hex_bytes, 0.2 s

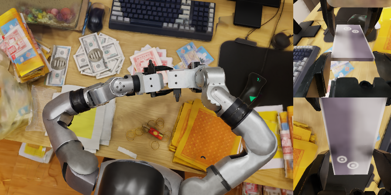R 135 790 229, -11 95 29, -6 -30 95, 54. L 73 781 220, 90 38 21, 9 30 -95, 55. Camera 944, 0 98 20, 100 0 0

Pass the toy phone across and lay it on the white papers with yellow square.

8008008008008008007CC7EC8148057F97E680B7C7
